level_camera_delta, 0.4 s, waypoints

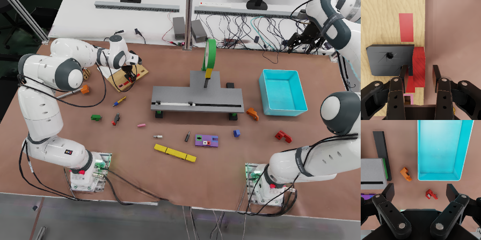R 593 686 674, 0 100 -8, 100 0 -4, 88. L -345 1063 798, 1 100 -2, 67 -2 -74, 37. Camera 1113, 1 91 41, 100 -1 0

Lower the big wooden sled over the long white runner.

L500508504502500500499
